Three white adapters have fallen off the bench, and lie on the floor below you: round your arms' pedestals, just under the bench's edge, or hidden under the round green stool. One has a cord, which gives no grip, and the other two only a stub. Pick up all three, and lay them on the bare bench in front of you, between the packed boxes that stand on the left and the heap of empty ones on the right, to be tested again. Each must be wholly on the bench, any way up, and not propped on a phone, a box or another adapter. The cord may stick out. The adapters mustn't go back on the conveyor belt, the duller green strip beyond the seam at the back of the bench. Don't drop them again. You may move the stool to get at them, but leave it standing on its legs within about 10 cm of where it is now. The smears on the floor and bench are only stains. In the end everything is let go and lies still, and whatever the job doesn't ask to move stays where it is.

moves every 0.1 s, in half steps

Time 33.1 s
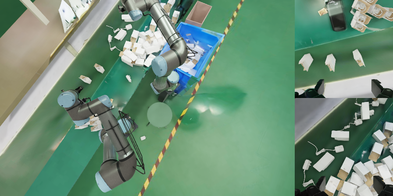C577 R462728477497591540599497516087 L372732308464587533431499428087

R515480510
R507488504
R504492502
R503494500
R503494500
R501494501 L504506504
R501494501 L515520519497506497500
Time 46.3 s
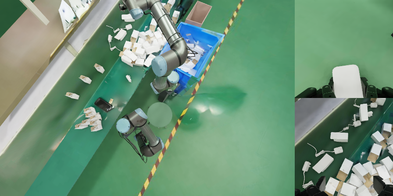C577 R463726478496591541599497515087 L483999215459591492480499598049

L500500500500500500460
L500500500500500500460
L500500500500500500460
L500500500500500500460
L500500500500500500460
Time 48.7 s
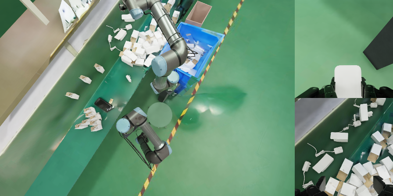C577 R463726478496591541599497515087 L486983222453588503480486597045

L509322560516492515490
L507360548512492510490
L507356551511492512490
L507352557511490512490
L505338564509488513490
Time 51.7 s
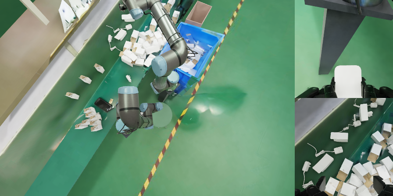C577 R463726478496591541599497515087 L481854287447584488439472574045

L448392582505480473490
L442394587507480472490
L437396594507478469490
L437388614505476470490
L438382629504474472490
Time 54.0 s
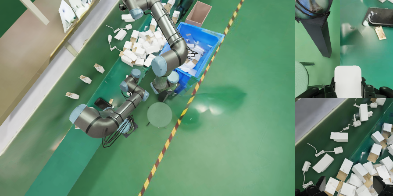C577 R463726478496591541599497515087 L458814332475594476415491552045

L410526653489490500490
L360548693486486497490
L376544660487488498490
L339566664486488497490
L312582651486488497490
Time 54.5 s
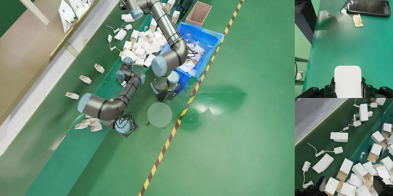C577 R463726478496591541599497515087 L441819356478592468412495548045

L345570615489490497490
L338576599490490495490
L367564572492492497490
L404546549494496497490
L437530529
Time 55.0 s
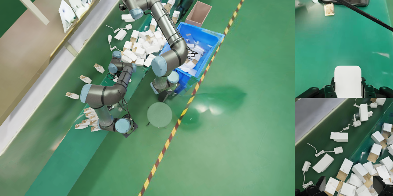C577 R463726478496591541599497515087 L419829370481591463410499544045

L466518516
L483510508
L491506503
L496502501
hold
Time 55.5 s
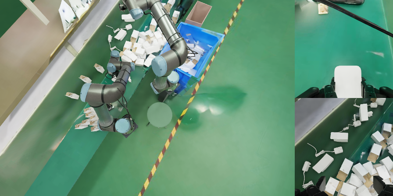C577 R463726478496591541599497515087 L416831371481591462410500544045

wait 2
L500508500
L500516500
L500516500500500500526
L501514499500498500526
L500510497500498500526
L500506497500498500526
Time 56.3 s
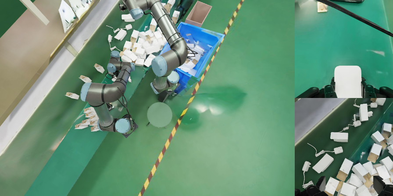C577 R463726478496591541599497515087 L416832372481591462410500544052

L500504497500500500526
L501502499500500500512
hold
hold
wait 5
L501482504500500500517
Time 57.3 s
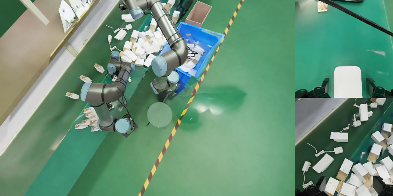C577 R463726478496591541599497515087 L416832371481591462410500544071

L504462510500500500517
L510428510500500500517
L515396513501500501517
L525384485504502502510
L530380459506504503500
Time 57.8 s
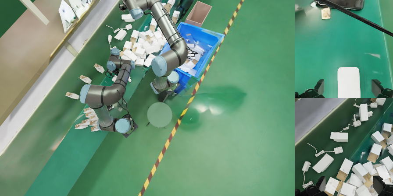C577 R463726478496591541599497515087 L418822372481591462410499544088

L535386432507506504500
L536392412507508504500
L527420426506506503500
L517446448
L510470469
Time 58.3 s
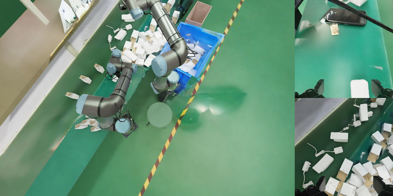C577 R463726478496591541599497515087 L423808362478591466412496547088

L503484483
L502490493
L500494497
L499496499
hold
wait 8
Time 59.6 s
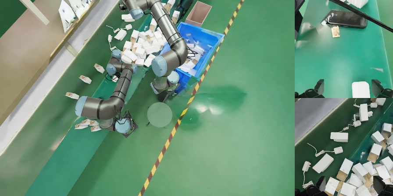C577 R463726478496591541599497515087 L423807360478591466412496547088

hold
L511502495
L543508482500502500500
L589520458500504500500
L638532425501508499500
L678546389500512497500
L699558347500514497500
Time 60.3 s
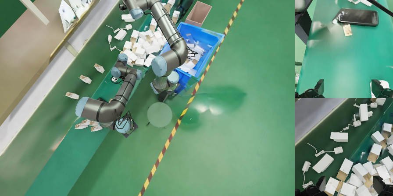C577 R463726478496591541599497515087 L437810353477592467413496549088

L659550371500512497500
L654558340499514499500
L641566314497514500500
L631576279496516501500
L595562321496514501500
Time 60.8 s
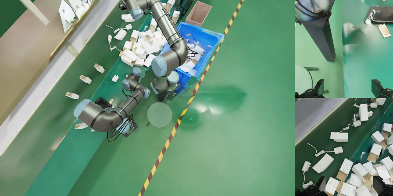C577 R463726478496591541599497515087 L462819327476591468417497556088

L572566310496514501500
L545570310496514504500
L523574308494514505500
L506572319494514505500
L491564347494512505500
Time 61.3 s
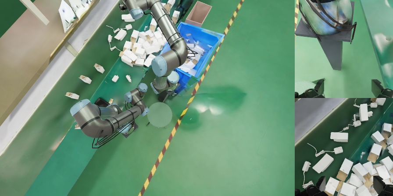C577 R463726478496591541599497515087 L469830299471590467421497562088

L484548386496510504500
L487532427497506503500
L490518457
L494510479
L498506489
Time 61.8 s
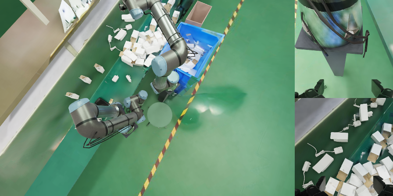C577 R463726478496591541599497515087 L467834288469589467423497564088

L499502496
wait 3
L504502499500502500500
L513502502501508501500
L530506505500516503500
L549510509500526506500
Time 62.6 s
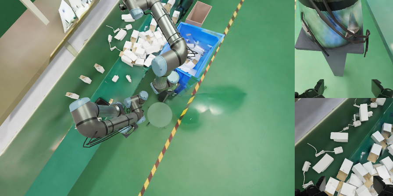C577 R463726478496591541599497515087 L468835287468589468425497566088

L573516511500536506500
L596524509498548507500
L617534503500558508500
L638546492498568510500
L655562478500576511500
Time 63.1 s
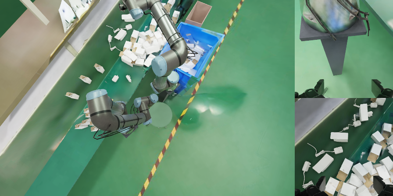C577 R463726478496591541599497515087 L482839288457588477444494583088

L668582458501584513500
L678602435502592514500
L679626410501598516500
L672648383502602517500
L628620402501580513500
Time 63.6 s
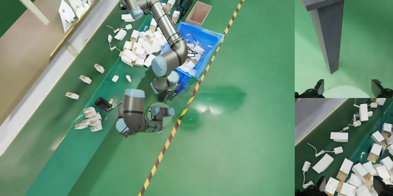C577 R463726478496591541599497515087 L508854279446584501489491599088

L614638385502582514500
L598656367502586514500
L587686344505596517500
L562654373504576513500
L544672363507582513500
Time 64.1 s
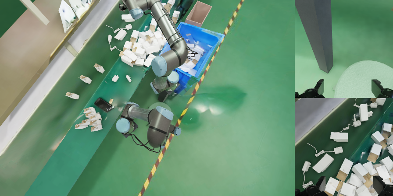C577 R463726478496591541599497515087 L523876260446579527533491594088

L523688361507584513500
L502714353508592514500
L495674384507574513500
L477684390508576514500
L461690402509578513500
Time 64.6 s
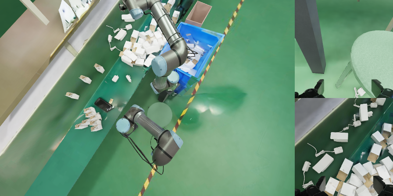C577 R463726478496591541599497515087 L525904241457575551569491572088

L445706409511584515500
L433714423512586513500
L426710441512586513500
L423696462511580512500
L427678481511572512500
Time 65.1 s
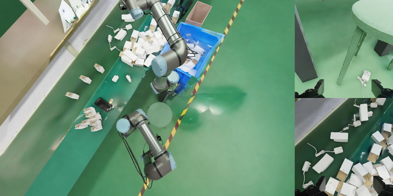C577 R463726478496591541599497515087 L516934229478569569593494535088

L436654496511564509500
L446630507510554507500
L459602511508544506500
L470572512506532503500
L481546509504520502500
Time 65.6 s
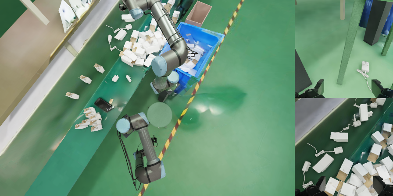C577 R463726478496591541599497515087 L508952229495565576600497509088

L490526507501512501500
L494514505
L497508503
L497506503
L499504501
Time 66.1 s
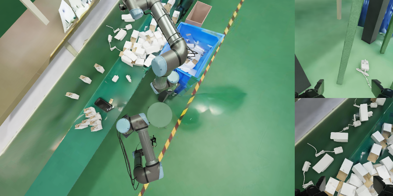C577 R463726478496591541599497515087 L507955230498565576600497505088

hold
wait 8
L476540486
L422626463
L368708456499498499500
L378690463
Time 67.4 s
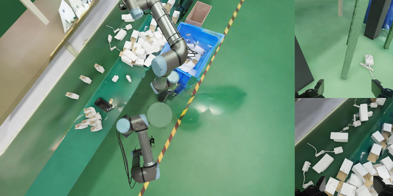C577 R463726478496591541599497515087 L500967226498565576600497505088

L380682478
L418622492
L446576498
L470542500
L484520501
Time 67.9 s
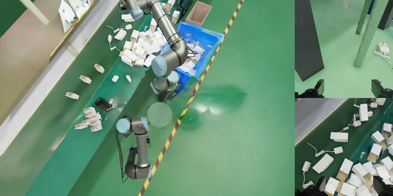C577 R463726478496591541599497515087 L488985224498565576600497505088

L493508501
L497504500
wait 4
L510504505
L536518515
L578536534501502499500
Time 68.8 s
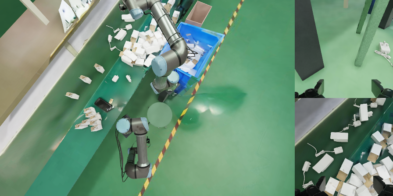C577 R463726478496591541599497515087 L489987225498565576600496506088

L624556562
L665574598504504499500
L692584638509506497500
L654566618507504499500
L658566651513504499500
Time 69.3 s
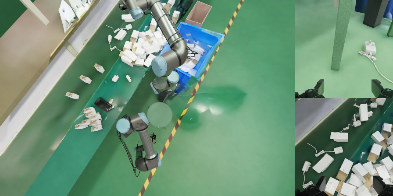C577 R463726478496591541599497515087 L512997239500563577600495504088

L651562679515504502500
L648560714520504503500
L613544676517502503500
L596538687520502506500
L574530685520500506500
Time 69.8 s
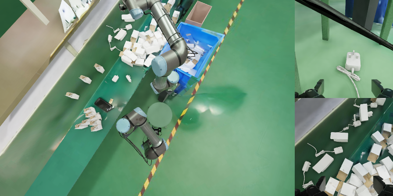C577 R463726478496591541599497515087 L531999265501557582600496502088

L559524675518500508500
L542518644517500506500
L525510600511500506500
L513506561507500504500
L506502533
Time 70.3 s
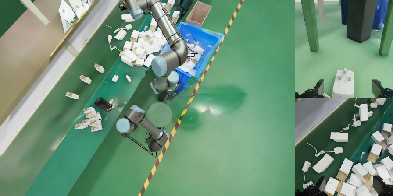C577 R463726478496591541599497515087 L538999284499550586600499501088

L502500517
L503500509
L501500504
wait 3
L496504504
L493510507501498499500
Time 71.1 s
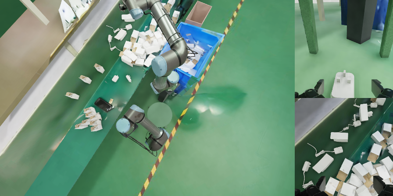C577 R463726478496591541599497515087 L538999286499550587600500501088

L490514510
L488516511501496499500
L490514510
L494514511
L495514510
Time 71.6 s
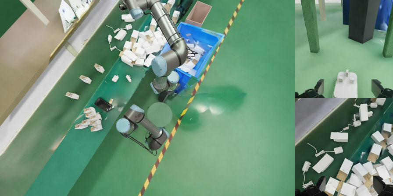C577 R463726478496591541599497515087 L536999287498549587600500503088

L497516511
L498514510
L500514511
L500512508
L500512508
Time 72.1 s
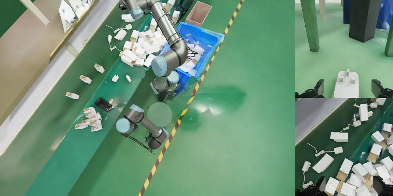C577 R463726478496591541599497515087 L536999289498549587600499503088

L500510508
L501510507
L500508506
L500508506
L500508506
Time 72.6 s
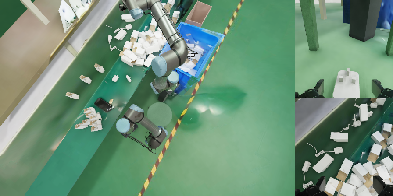C577 R463726478496591541599497515087 L536999290498549587600499503088

L500508506
L500506506
L500506506
L498506504
L500506503
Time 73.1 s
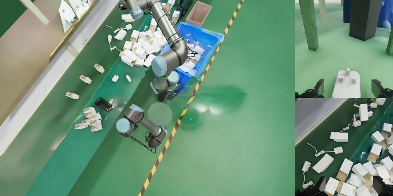C577 R463726478496591541599497515087 L536999291498549587600499503088

L500506503
L501508504
L501506504
L500504503500500500460
L500502503500500500460
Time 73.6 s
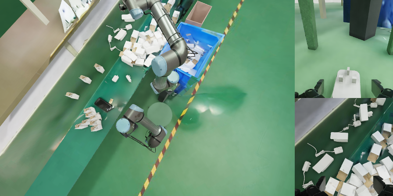C577 R463726478496591541599497515087 L536999291498549587600499503088

L499502501500500500460
hold
L500500500500500500460
L500500500500500500460
L500500500500500500460
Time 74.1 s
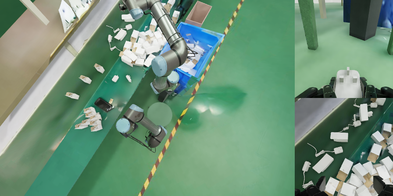C577 R463726478496591541599497515087 L536999292498549587600499503047

L500500500500500500460
L500496497500500500460
L500494494500500500460
L506496492499500499460
L506496492
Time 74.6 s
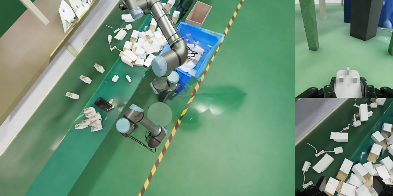C577 R463726478496591541599497515087 L535999292497549587600500503047

L504498493
L504498493
L504498493
L506498495
L506498495
L506498495
L504498496
L504498496
L504498496
L504498496
L504500496
L503500497
hold
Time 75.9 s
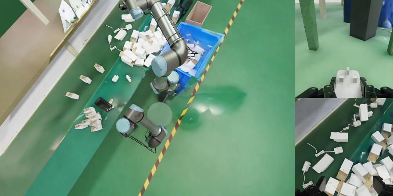C577 R463726478496591541599497515087 L536999291497550587600499503047

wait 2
L502484487
L502468476
L496444449
L490426425500498500490
L484410395501496501490
L477400373503494500490
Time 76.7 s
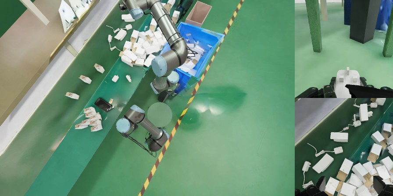C577 R463726478496591541599497515087 L535999282497550587600499504047

L474386363503492500490
L480408393503494500490
L478400395501492501490
L471388401501490501490
L464370400503486503490
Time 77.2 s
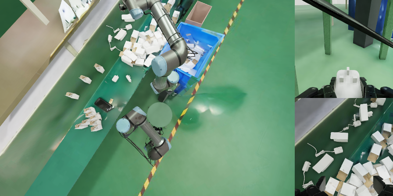C577 R463726478496591541599497515087 L532992265493549587600500508047

L454352404503484503490
L461380429503488503490
L456374435503488503490
L447366443504486504490
L440350444503484506490
